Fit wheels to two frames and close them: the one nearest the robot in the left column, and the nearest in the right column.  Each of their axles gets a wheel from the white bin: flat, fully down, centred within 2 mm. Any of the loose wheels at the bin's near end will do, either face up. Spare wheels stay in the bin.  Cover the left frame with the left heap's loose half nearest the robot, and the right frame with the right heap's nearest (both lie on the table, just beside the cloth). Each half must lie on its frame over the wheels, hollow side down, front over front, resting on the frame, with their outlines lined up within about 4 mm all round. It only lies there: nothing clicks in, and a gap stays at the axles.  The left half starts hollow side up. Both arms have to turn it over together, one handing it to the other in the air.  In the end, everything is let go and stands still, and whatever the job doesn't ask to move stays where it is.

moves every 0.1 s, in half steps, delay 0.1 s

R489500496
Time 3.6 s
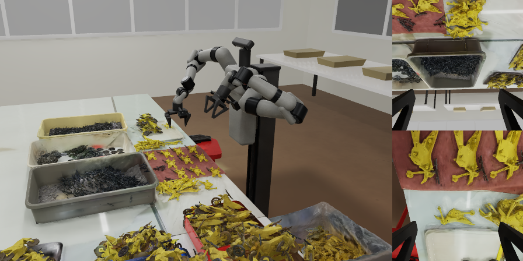C520 R473674738500600499407500464089e502587809 L514625640448583480533498406090e608619631

R473500492499504502500
R452500485499506504495
R443500475498506506495
R428504469499510504492e463514461
R418504463499512504495e459518455
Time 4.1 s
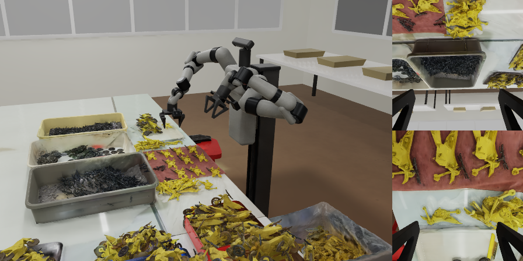C520 R463674735498600499405498468083e498589805 L514625640448583480533498406090e608619631

R396496453497510509491
R396496447495510509493
R399504450497512508490
R403506450498510506494
R402504447496510505491
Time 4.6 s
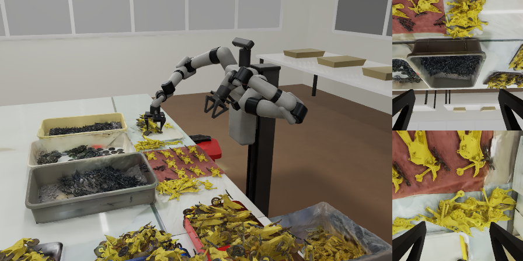C520 R438675725492600498403491478068e488596792 L514625640448583480533498406090e608619631

R400500448495510507494
R405502450495510507491
R412504451496510505494
R427504456497508503493
R437504462497508503500
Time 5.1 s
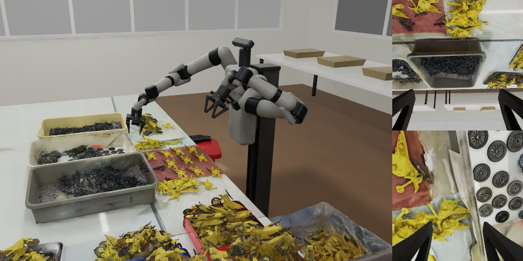C520 R412676715485599496402485487054e481603775 L514625640448583480533498406090e608619631

R455502471497506501500
R468502478
R483500487
R493498495
R498496499
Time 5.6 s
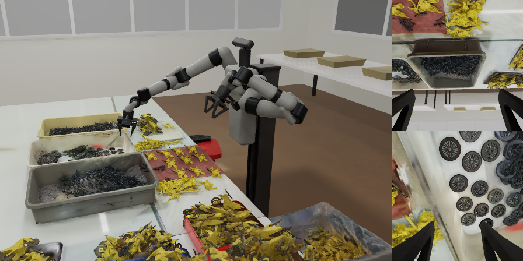C520 R404677709484599495402484490051e480605763 L514625640448583480533498406090e608619631

R497496503
R497496503
R497496503
R497498503
hold
hold
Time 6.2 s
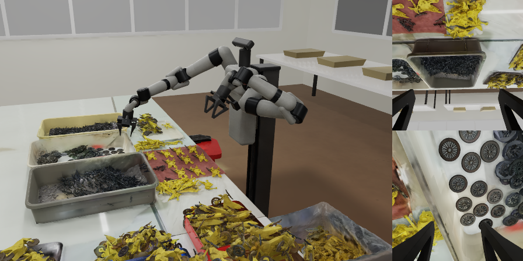C520 R403677709484599495402484490051e480606763 L514625640448583480533498406090e608619631

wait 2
R504510501499502502500
R508522503
R513542505
R516556508
R512560507
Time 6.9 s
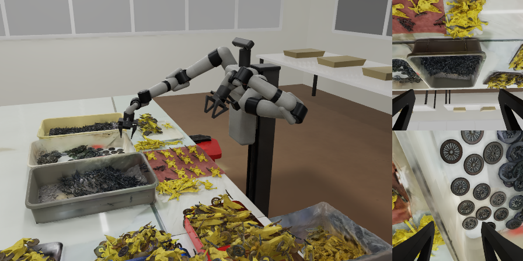C520 R405681709484598494402483491051e480608763 L514625640448583480533498406090e608619631

R509558505
R511538506
R520522503
R522506504
R524502511
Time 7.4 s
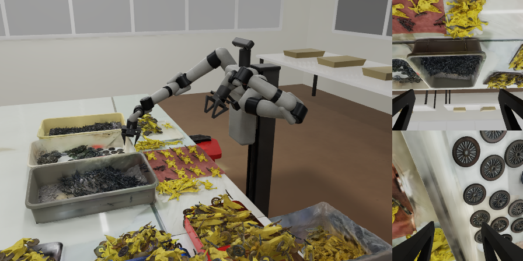C520 R409690709484599493402484491051e481613765 L514625640448583480533498406090e608619631

R521506525
R521508518
R513506511
R507508509
R505510508
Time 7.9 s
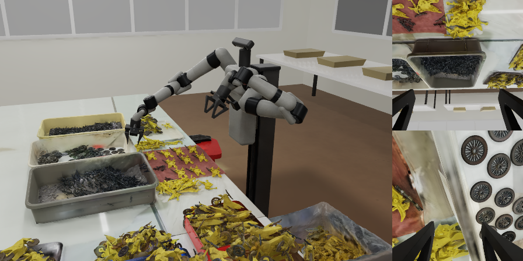C520 R412689711483598493402483491051e482613769 L514625640448583480533498406090e608619631

R505510508
R506510507
R506508507
R506508507
R506508507
R504508506
R502506505
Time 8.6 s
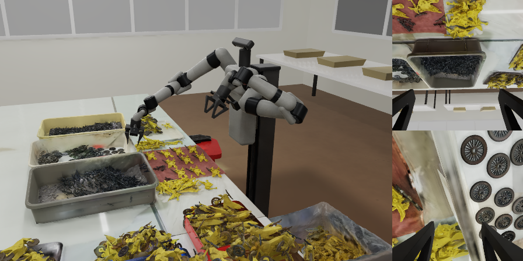C520 R412690711482598493402482491051e482613770 L514625640448583480533498406090e608619631

R504504501
R504504501
R504504501
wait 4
R506500500
R512500502
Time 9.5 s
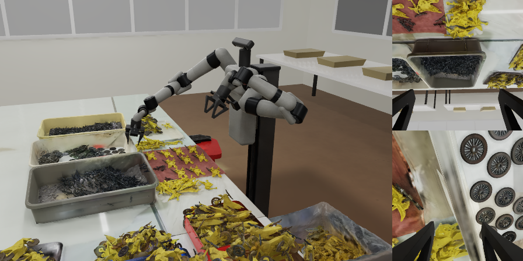C520 R413690712483598494402482491051e482613770 L514625640448583480533498406090e608619631

R508500503
hold
R498496499
R499496497
R496498499
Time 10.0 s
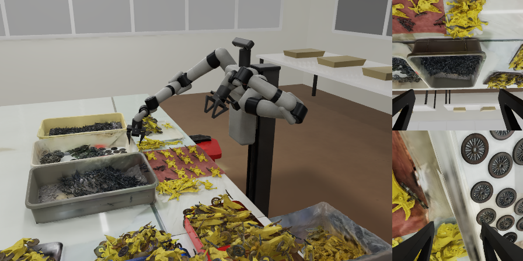C520 R414691712483598494402483491051e482613771 L514625640448583480533498406090e608619631

R496498499
R497496497
R497496497
R497496497
R499498497
R499498497
hold
R504498499
R508498501
R500498500
R488498498
R479496494
R472492494
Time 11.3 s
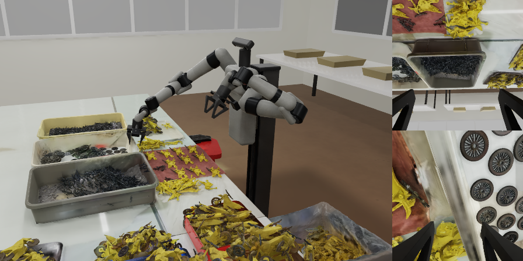C520 R414692714484599495402484492051e482613771 L514625640448583480533498406090e608619631

R480466484
R488444487
R490428492
R491424495
R491452507
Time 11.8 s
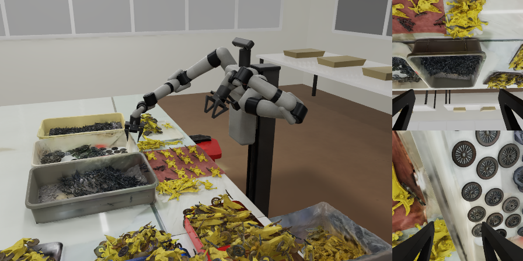C520 R412683710484599494402484491051e481610770 L514625640448583480533498406090e608619631

R492478504
R497494501
R497494501
R497494501
R497494501
R497494501
R497496501
R498496499
R498496499
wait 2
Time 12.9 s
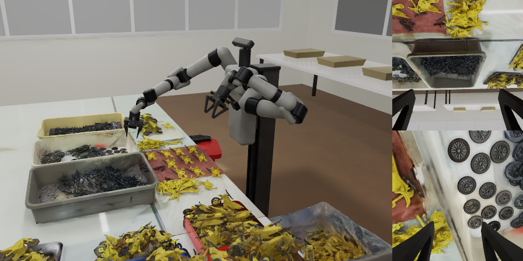C520 R411679711484598494402483491051e481607771 L514625640448583480533498406090e608619631

R496498492497500501500e501504498
R490490469492500505500e499512491
R480478437484500509500e497524478
R474468409476500513500e499536463
R472462385469502514500e499546451
R467460388463506514500e503552446
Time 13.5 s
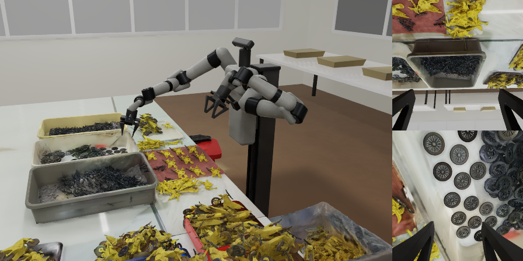C520 R406673700477596483403476496051e481612767 L514625640448583480533498406090e608619631

R461458396461512513500e507558441
R458462417460518511500e513560436
R458472434459524506500e520560435
R458488459461528501500e524558434
R461510484465532496500e528554436
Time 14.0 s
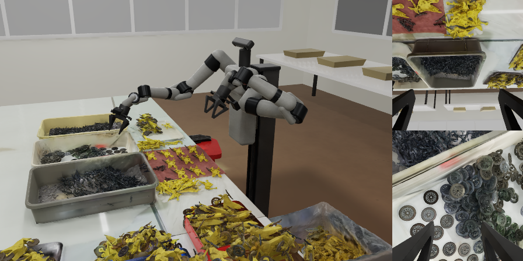C520 R394660681462582457408468521051e483625753 L514625640448583480533498406090e608619631

R469532504469534493500e532550441
R479552516473534488500e533546444
R488568526478534485500e534538448
R499574527482530485500e531530456
R508570520487524484500e526522463
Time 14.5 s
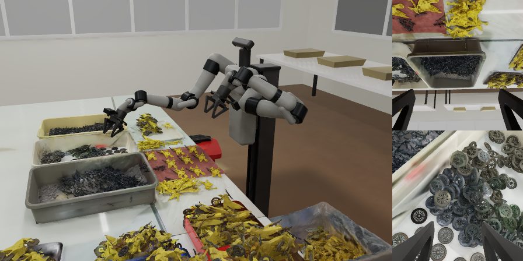C520 R385668687453573451418484555051e490635740 L514625640448583480533498406090e608619631

R509558516491518488500e521514472
R509536505494510493500e513508481
R506516496e505504491
R502506494
R499502496
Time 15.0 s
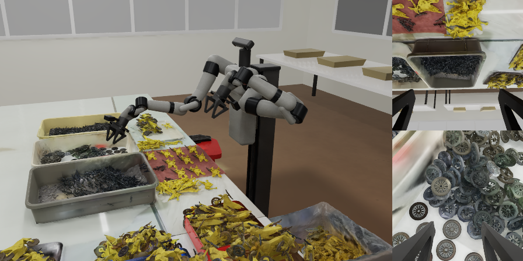C520 R387678691453574452424493564051e494639735 L514625640448583480533498406090e608619631

R499502496
hold
R501502496
hold
hold
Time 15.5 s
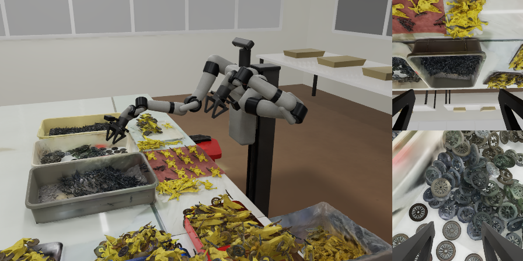C520 R387678690452574452424492565051e494638735 L514625640448583480533498406090e608619631

hold
R500514500
R500524500
R502542501
R502552501
R504568501501502498500
R504574499
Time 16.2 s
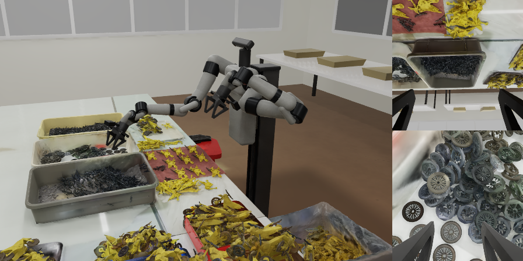C520 R386687691452574453424492565051e494638735 L514625640448583480533498406090e608619631

R507562498
R505542498
R503526499
R501518503
R499508504
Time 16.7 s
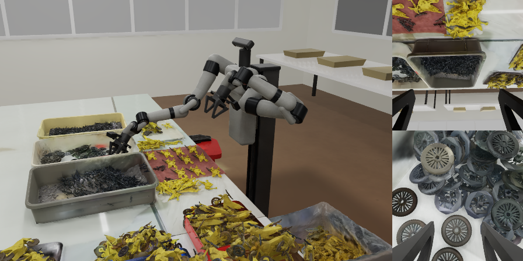C520 R388701691452574453425493565051e492636735 L514625640448583480533498406090e608619631

R497500503
R495496502
R497498503
R498498506
R499498504
